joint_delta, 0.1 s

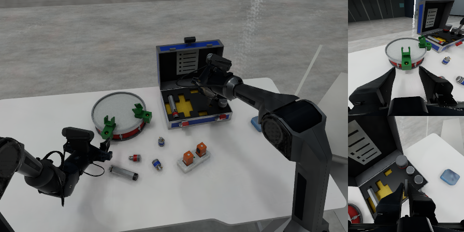R joints 23 117 -91 -39 48 80, 495 -196 133, 56 -24 -79, -53 -84 -12, 8. L joints -17 103 -20 3 -55 0, 355 196 88, 87 -27 -41, -30 -95 0, 57. Camera -107 13 723, 65 -8 -76, -10 -99 2

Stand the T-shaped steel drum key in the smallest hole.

R487492520449470586492 L500500500500500500501
